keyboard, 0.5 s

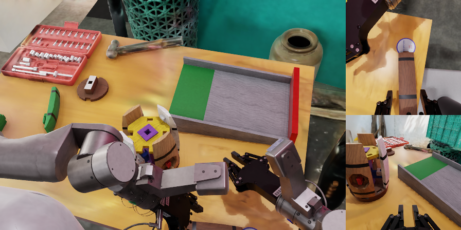R 76 649 386, -61 25 75, 78 0 63, 16. L -6 661 255, 51 86 -4, -8 0 -100, 51. Camera 725, -6 78 62, 100 8 0

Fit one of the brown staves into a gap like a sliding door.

R> x1 L> d14 f26 s1
